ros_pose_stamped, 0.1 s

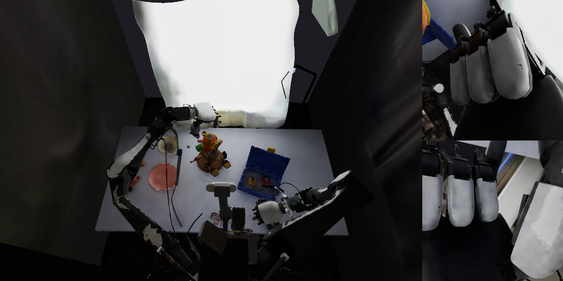R 204 -205 61, -3 2 -100, 37 -93 -3, 37, tips 33 106 76, 35 43 80, 22 77 10, 38 76 -3, 52 74 -17. L 520 74 259, -38 -29 -88, 58 -82 2, 81, tips 28 -122 77, 29 -15 81, 21 -71 12, 36 -70 -1, 51 -70 -13. Camera -127 9 1200, 53 3 -85, 4 -100 -2
right_pose: {position: {x: 0.2042, y: -0.2049, z: 0.0612}, orientation: {x: -0.982, y: -0.186, z: 0.012, w: 0.014}}
right_gripper: {position: 0.0373}
right_thumb: {thumb_x: 0.0327, thumb_y: 0.1059, thumb_z: 0.0756}
right_index: {index_x: 0.0352, index_y: 0.0429, index_z: 0.0803}
right_middle: {middle_x: 0.0223, middle_y: 0.0773, middle_z: 0.0097}
right_ring: {ring_x: 0.0383, ring_y: 0.0757, ring_z: -0.0030}
right_little: {little_x: 0.0518, little_y: 0.0741, little_z: -0.0174}
left_pose: {position: {x: 0.5202, y: 0.0737, z: 0.2588}, orientation: {x: 0.925, y: 0.290, z: -0.231, w: 0.084}}
left_gripper: {position: 0.0813}
left_thumb: {thumb_x: 0.0279, thumb_y: -0.1217, thumb_z: 0.0771}
left_index: {index_x: 0.0291, index_y: -0.0149, index_z: 0.0808}
left_middle: {middle_x: 0.0213, middle_y: -0.0709, middle_z: 0.0117}
left_ring: {ring_x: 0.0356, ring_y: -0.0699, ring_z: -0.0006}
left_little: {little_x: 0.0511, little_y: -0.0696, little_z: -0.0126}

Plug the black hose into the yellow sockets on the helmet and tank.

right_pose: {position: {x: 0.1937, y: -0.2134, z: 0.0602}, orientation: {x: -0.982, y: -0.188, z: 0.008, w: 0.005}}
right_gripper: {position: 0.0357}
right_thumb: {thumb_x: 0.0328, thumb_y: 0.1054, thumb_z: 0.0755}
right_index: {index_x: 0.0352, index_y: 0.0431, index_z: 0.0803}
left_pose: {position: {x: 0.5202, y: 0.0737, z: 0.2589}, orientation: {x: 0.925, y: 0.290, z: -0.231, w: 0.085}}
left_gripper: {position: 0.0863}
left_thumb: {thumb_x: 0.0281, thumb_y: -0.1208, thumb_z: 0.0771}
left_index: {index_x: 0.0293, index_y: -0.0158, index_z: 0.0808}
